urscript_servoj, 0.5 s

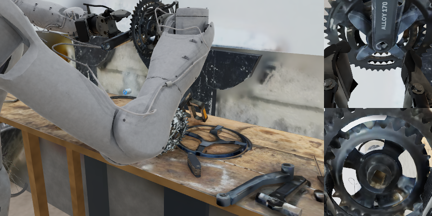R joints -38 -64 69 -92 38 37 47, 527 -38 291, 36 93 -5, -3 -4 -100, 104. L joints -21 -38 24 -95 94 25 34, 479 39 294, 20 -98 0, 22 5 -97, 53. Camera -110 -767 360, 64 70 -32, 74 -67 0
servoj([-0.6593, -1.1145, 1.2046, -1.6083, 0.6615, 0.6427, 0.8283]) # right
rq_move(34) # right
servoj([-0.3730, -0.6553, 0.4218, -1.6623, 1.6489, 0.4277, 0.5854]) # left
rq_move(142) # left

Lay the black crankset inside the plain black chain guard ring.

servoj([-0.6665, -1.1447, 1.2040, -1.6192, 0.6649, 0.6253, 0.8135]) # right
rq_move(121) # right
servoj([-0.3673, -0.6954, 0.4119, -1.6291, 1.6531, 0.4456, 0.5972]) # left
rq_move(141) # left
